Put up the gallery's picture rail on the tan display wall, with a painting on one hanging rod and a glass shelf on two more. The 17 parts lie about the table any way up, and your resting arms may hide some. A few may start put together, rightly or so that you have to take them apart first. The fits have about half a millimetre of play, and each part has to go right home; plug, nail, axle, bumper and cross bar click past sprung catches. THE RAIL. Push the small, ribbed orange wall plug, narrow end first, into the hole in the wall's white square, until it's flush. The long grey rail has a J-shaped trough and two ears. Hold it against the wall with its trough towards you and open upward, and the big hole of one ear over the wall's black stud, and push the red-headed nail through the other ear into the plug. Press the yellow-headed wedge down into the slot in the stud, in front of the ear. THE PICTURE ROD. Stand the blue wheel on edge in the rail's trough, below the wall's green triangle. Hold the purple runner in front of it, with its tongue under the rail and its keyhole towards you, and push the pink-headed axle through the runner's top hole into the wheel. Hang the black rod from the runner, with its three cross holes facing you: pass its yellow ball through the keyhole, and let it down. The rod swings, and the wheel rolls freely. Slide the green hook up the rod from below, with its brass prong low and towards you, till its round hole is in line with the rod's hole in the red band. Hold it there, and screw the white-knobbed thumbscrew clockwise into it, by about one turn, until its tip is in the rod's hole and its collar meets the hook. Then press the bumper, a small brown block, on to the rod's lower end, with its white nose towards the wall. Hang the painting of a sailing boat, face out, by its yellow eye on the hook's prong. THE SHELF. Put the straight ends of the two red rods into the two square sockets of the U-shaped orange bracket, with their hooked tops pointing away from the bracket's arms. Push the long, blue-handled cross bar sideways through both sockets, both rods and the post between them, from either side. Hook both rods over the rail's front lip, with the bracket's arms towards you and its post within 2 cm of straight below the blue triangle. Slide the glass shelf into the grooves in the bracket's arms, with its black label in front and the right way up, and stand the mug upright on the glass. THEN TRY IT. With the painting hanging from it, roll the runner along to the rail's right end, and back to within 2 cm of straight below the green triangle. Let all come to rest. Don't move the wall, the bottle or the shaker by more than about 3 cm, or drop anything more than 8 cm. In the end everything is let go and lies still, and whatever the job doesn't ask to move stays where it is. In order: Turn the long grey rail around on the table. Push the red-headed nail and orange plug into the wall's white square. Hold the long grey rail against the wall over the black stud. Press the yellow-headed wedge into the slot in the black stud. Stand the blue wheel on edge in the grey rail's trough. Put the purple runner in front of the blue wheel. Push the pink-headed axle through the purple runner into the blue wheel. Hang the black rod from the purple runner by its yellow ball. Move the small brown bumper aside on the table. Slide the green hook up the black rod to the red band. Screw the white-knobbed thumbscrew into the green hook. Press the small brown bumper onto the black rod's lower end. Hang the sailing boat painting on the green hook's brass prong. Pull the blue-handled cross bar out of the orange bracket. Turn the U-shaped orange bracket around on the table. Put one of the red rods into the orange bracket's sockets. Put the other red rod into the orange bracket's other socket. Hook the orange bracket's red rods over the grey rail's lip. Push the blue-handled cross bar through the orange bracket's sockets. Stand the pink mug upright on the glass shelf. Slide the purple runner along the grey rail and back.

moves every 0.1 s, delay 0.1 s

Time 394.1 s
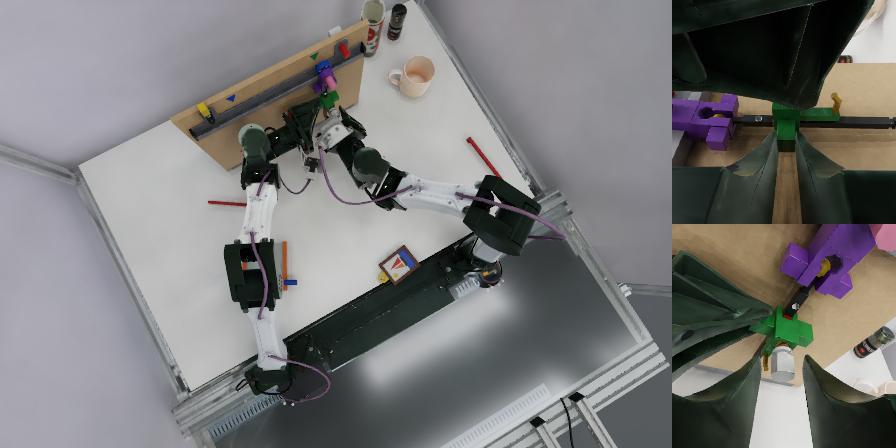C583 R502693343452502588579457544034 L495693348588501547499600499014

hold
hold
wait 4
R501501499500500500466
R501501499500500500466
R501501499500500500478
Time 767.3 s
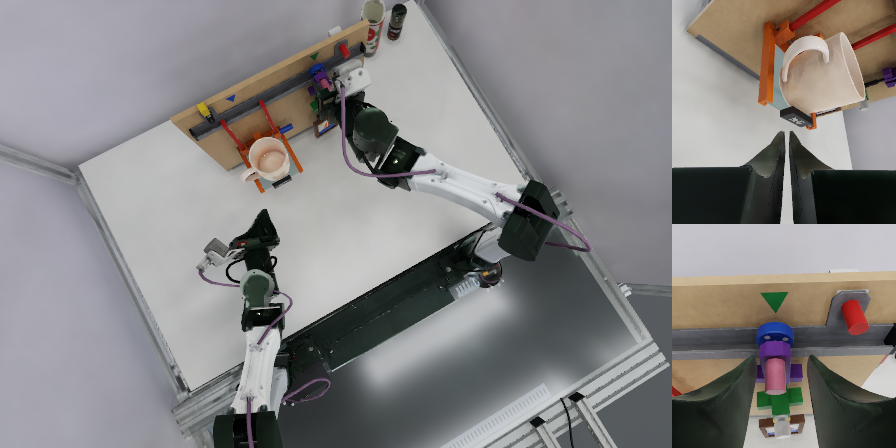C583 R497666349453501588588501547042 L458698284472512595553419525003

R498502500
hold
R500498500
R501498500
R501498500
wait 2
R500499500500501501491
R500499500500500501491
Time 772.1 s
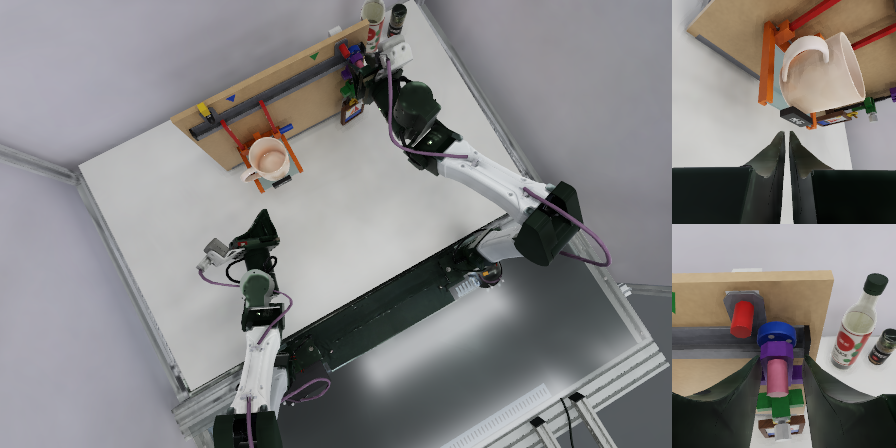C583 R515666359452502588588502548033 L458698284472512595553419525003

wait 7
R501501501
R502501501
R502501501
R502500501
R502500501
R502500501
R502501501
R502500501
R502500501
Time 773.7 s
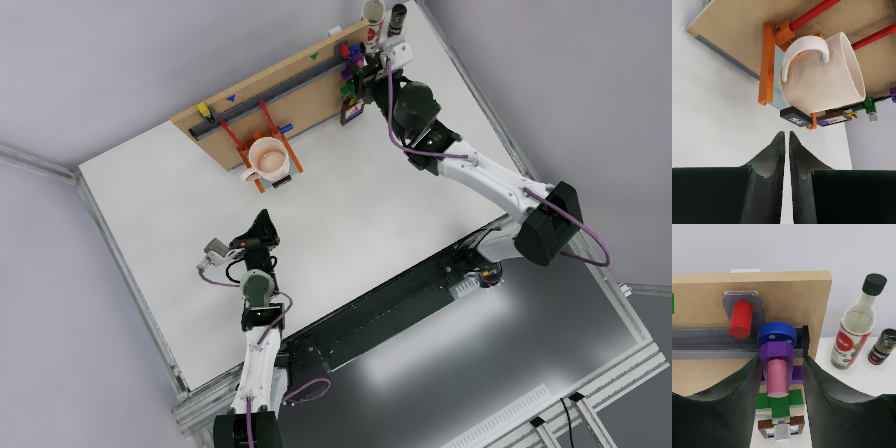C583 R515666359452501588588502548033 L458698284472512595553419525003

R502501501
hold
hold
hold
hold
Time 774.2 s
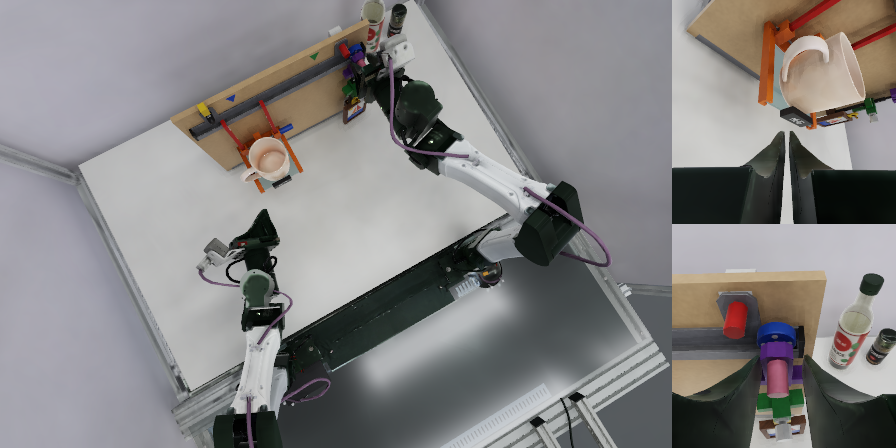C583 R516666360452501588588502548033 L458698284472512595553419525003

hold
R498500498
R497500498
R494500496
R492500495
R488500493
R485500492
R480500489
R476500488
R473500488
R469499487
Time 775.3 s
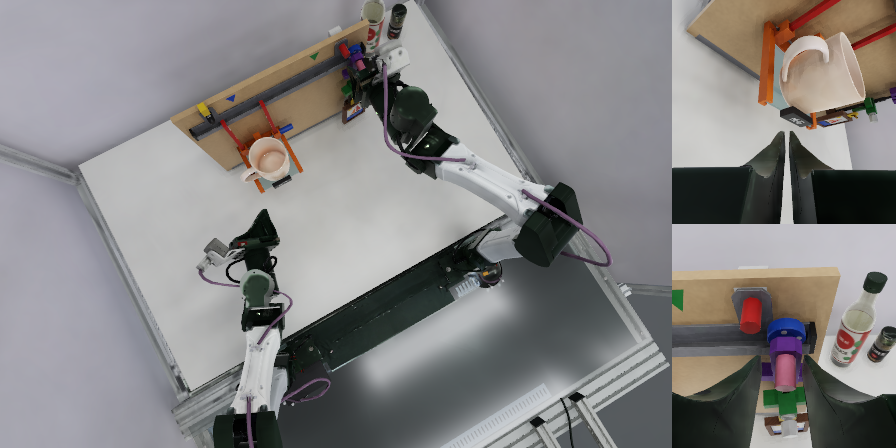C583 R514666357454501589589501546033 L458698284472512595553419525003

R464500485
R465501486
R468502488
R471502490
R476502492
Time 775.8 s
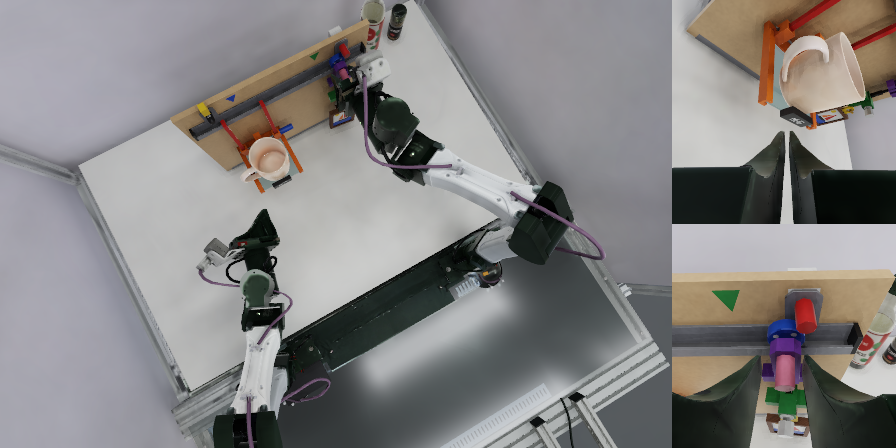C583 R505666352453500588588501547033 L458698284472512595553419525003

R478502493
R480503494
R480504494
R481504494
R481505494
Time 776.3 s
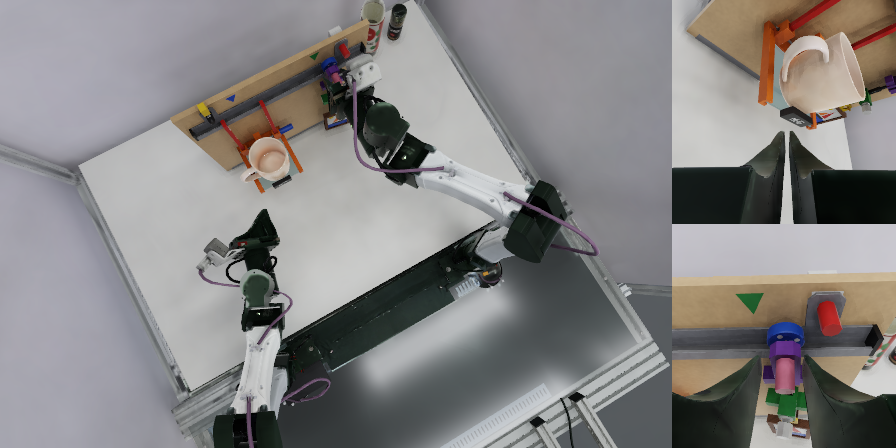C583 R501665350454500589589501546033 L458698284472512595553419525003

R480505493
R480505493
R481505493
R483505495
R484505495
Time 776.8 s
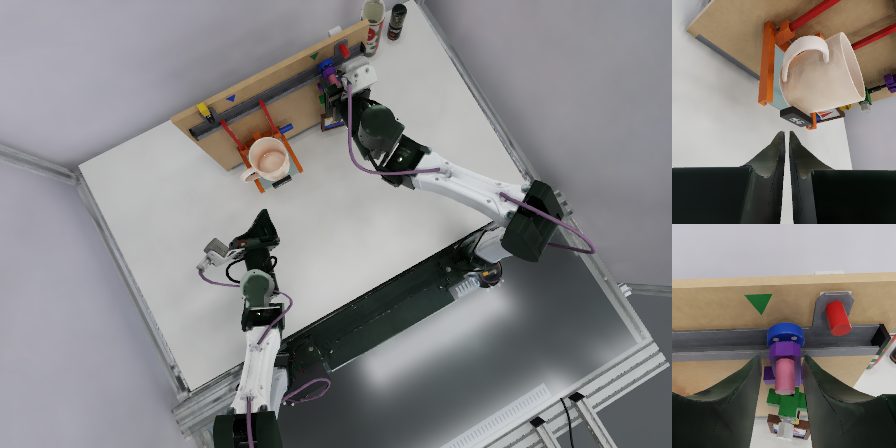C583 R500665350455500589589501545033 L458698284472512595553419525003

R484505495
R485505495
R485506495
R486506495
R491506497
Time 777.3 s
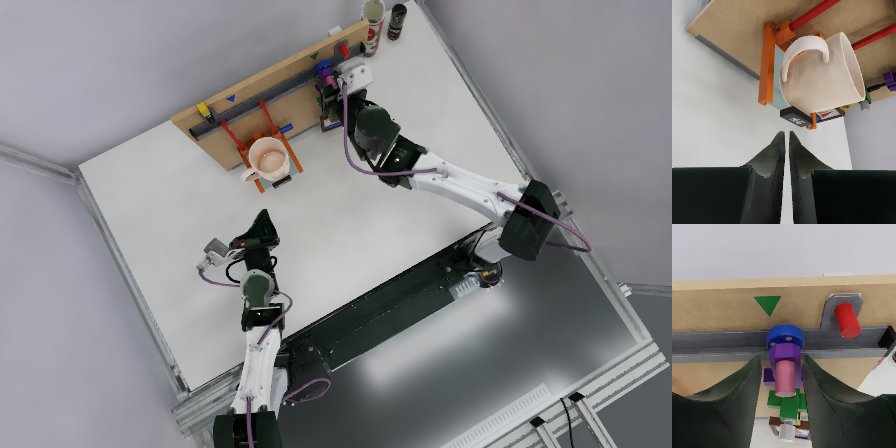C583 R498665349454500589589501546033 L458698284472512595553419525003

R496505499
R500503501
hold
hold
hold
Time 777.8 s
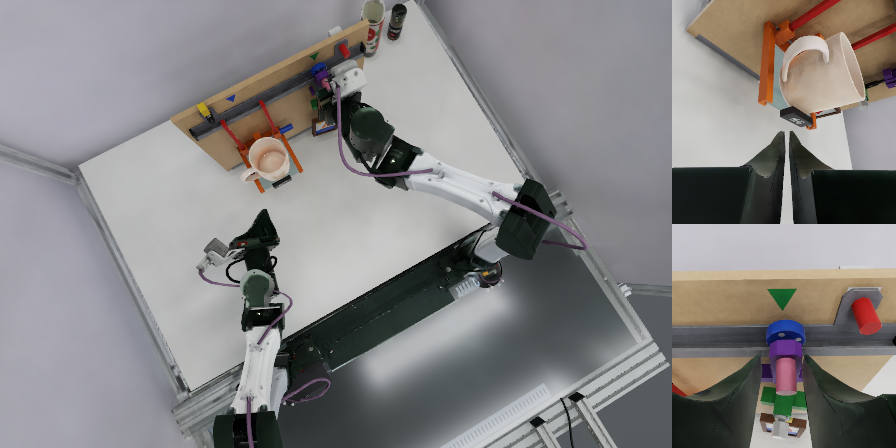C583 R496667348453502588588500547033 L458698284472512595553419525003

hold
hold
hold
hold
hold
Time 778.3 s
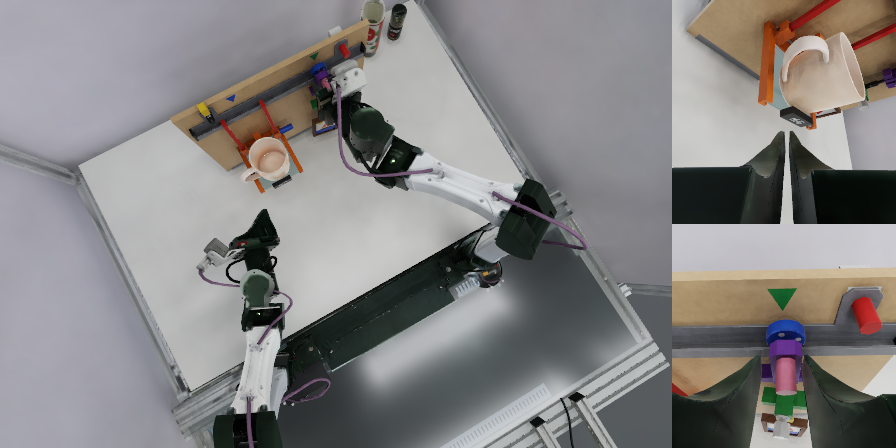C583 R496667348453502588588501547033 L458698284472512595553419525003

hold
hold
hold
hold
hold
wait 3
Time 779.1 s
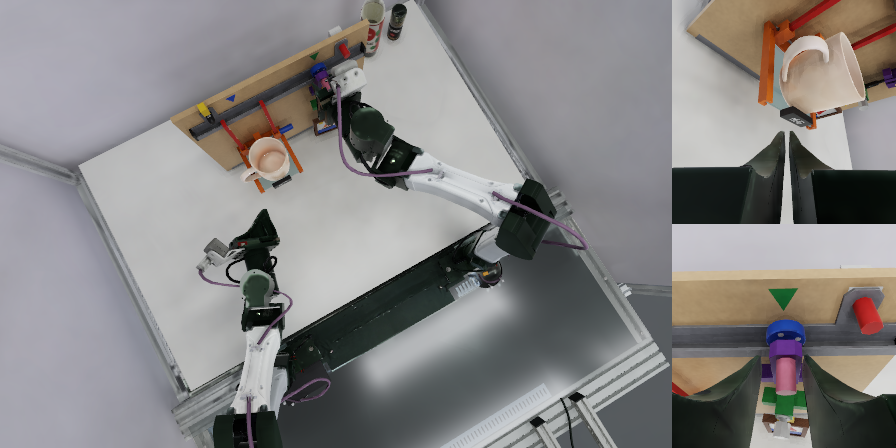C583 R496667348453502588588501547033 L458698284472512595553419525003

hold
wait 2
R501499500501501500519
R501499500501501500519
R501499500501501500514
R502499501
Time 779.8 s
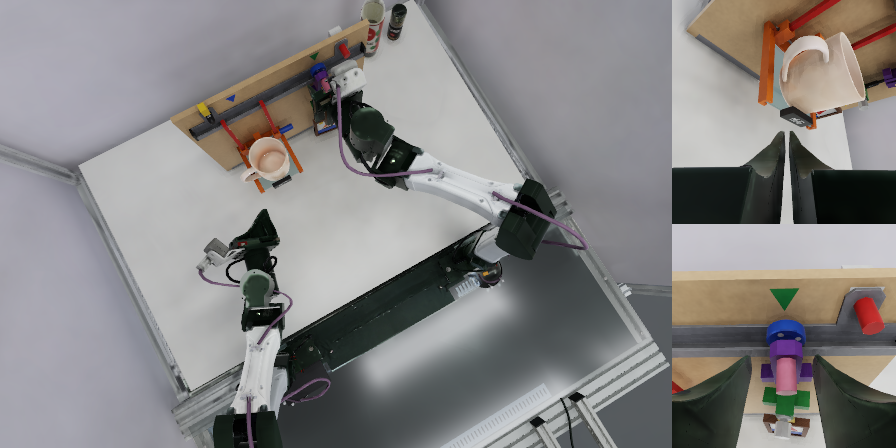C583 R495667348452502588588501548052 L458698284472512595553419525003

R502499501
hold
hold
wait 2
R507501489
R513502478
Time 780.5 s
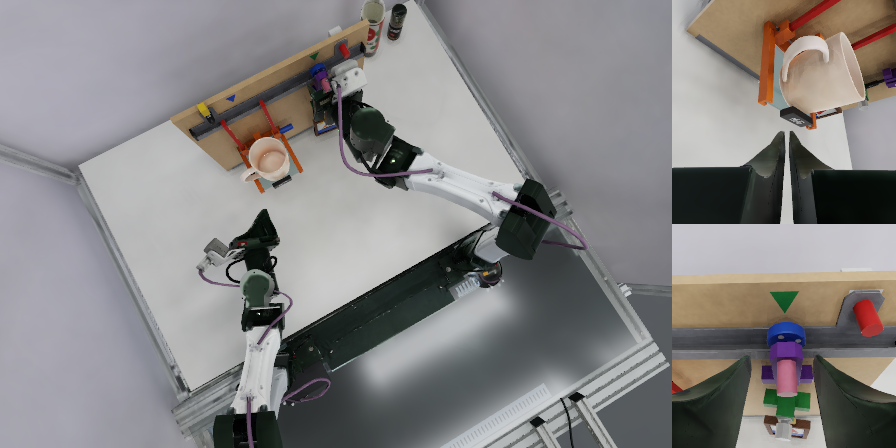C583 R495666348452500588588502548052 L458698284472512595553419525003

R513503479
R515495474
R515488476
R517492476
R513494482
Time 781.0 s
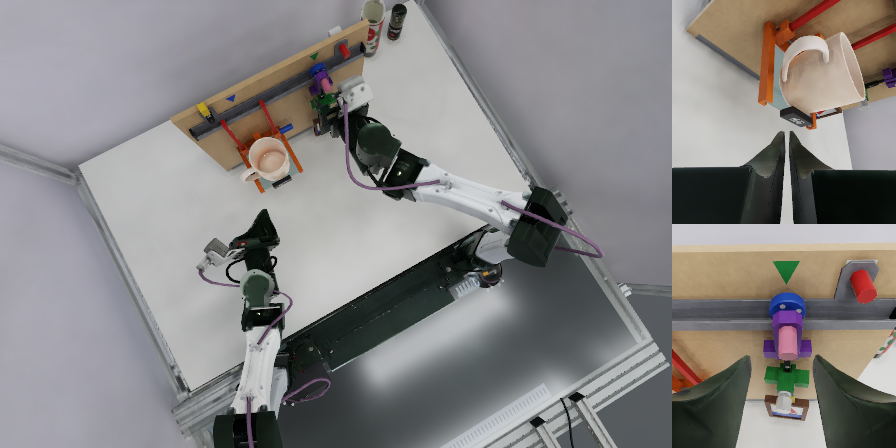C583 R499668341452502588588501548052 L458698284472512595553419525003

R511496485
R510498487
R510500486
R510498486
R510497486
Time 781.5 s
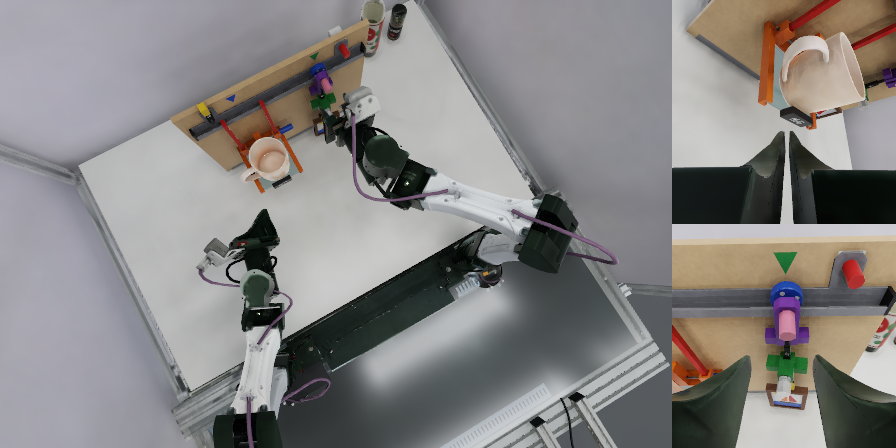C583 R501667336452501588588501548052 L458698284472512595553419525003

R510498487
R510499487
R508500489
R507500492
R505500495
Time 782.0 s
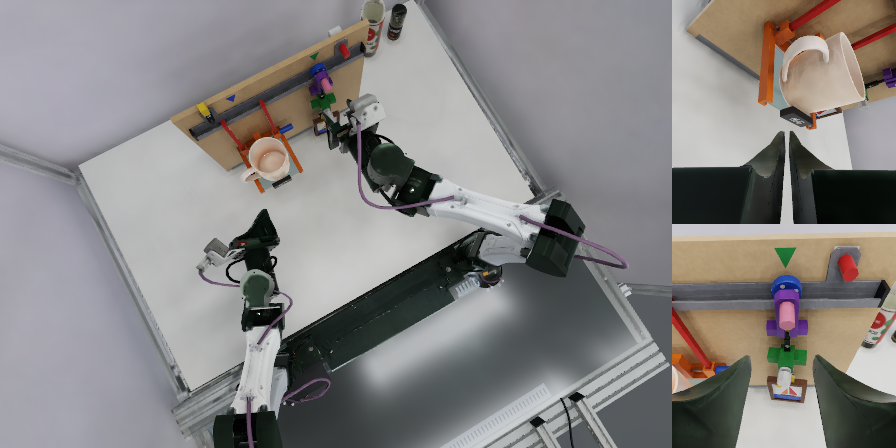C583 R503666333452500588588501548052 L458698284472512595553419525003

R505500496
R505500495
R504500496
R503499497
hold
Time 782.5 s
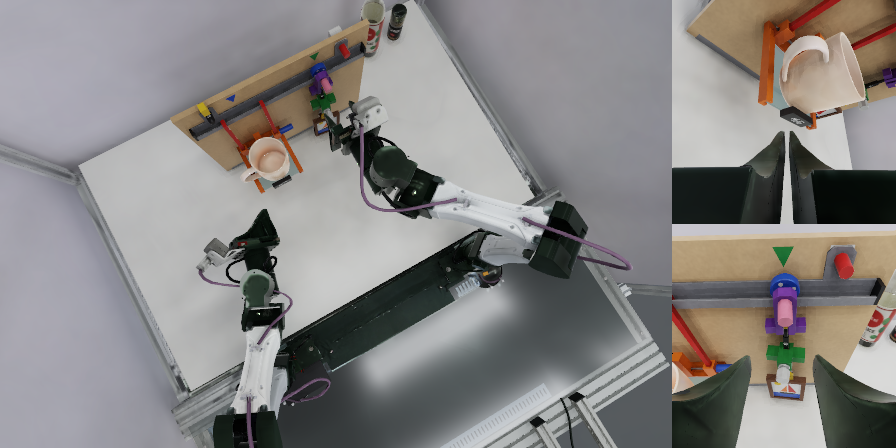C583 R504666332453500588588502547052 L458698284472512595553419525003

R500503500
R500504500
R500503500
R499503500
R499502500
R499502500
hold
R499502500
hold
R499502500
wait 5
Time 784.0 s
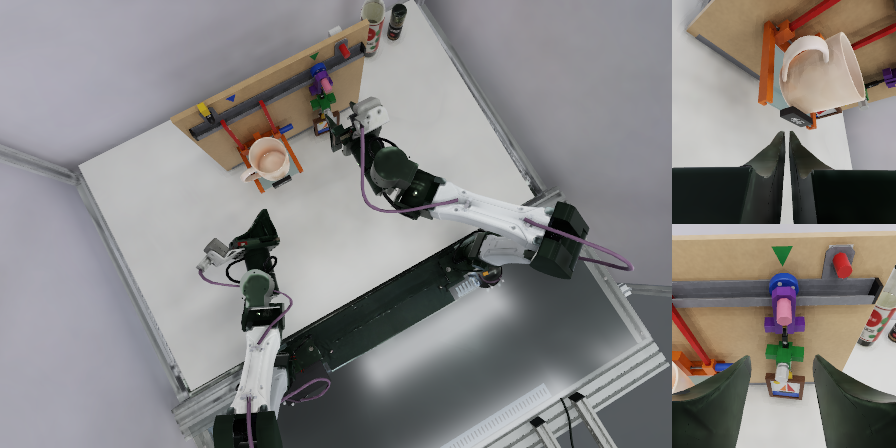C583 R505666332453500588588501547052 L458698284472512595553419525003

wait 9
L500500500500500500540
L500500500500500500540
L500500500500500500538
L500500500500500500511
L500500500500500500507
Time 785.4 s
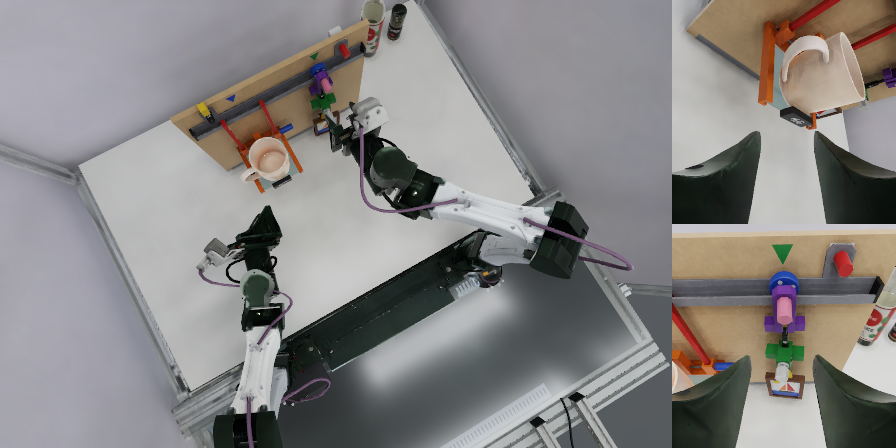C583 R504666332453501588588501547052 L458698284472512595553419525051

hold
hold
hold
hold
hold
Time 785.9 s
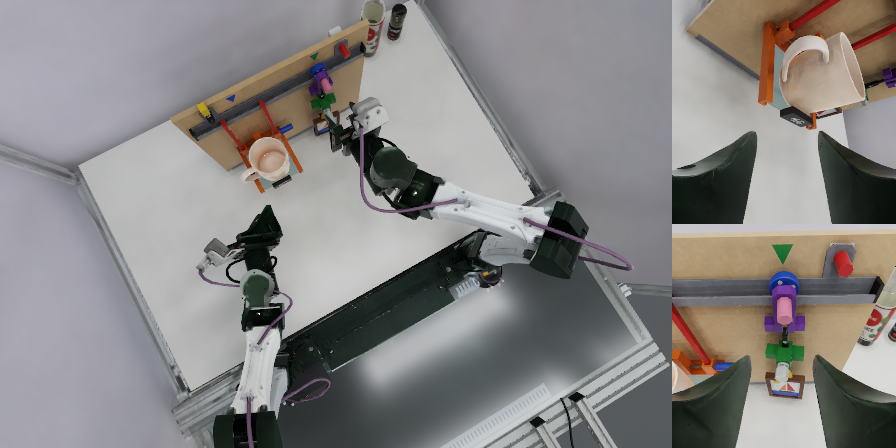C583 R504666332453501588588501547052 L458698284472512595553419525052

hold
hold
hold
hold
hold
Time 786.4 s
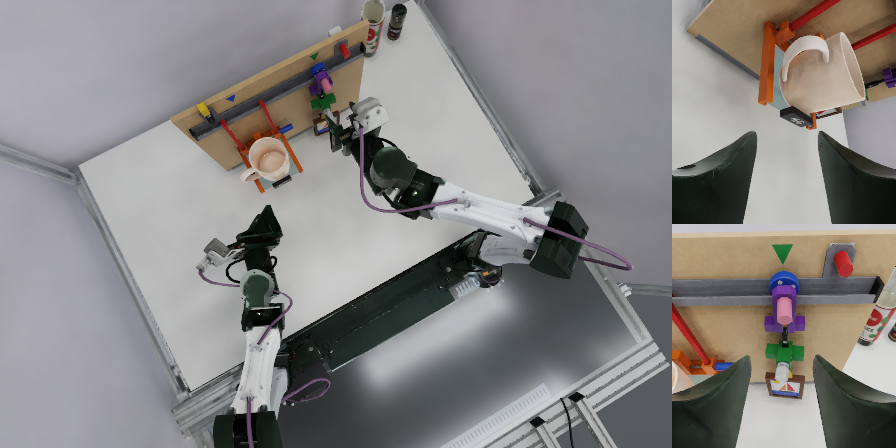C583 R504666332453501588588501547052 L458698284472512595553419525052

hold
hold
hold
hold
hold
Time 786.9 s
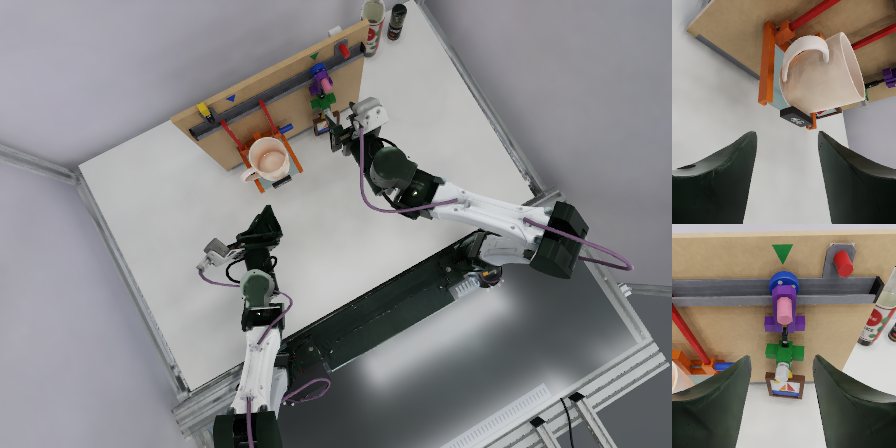C583 R504666332453501588588501547052 L458698284472512595553419525052

done
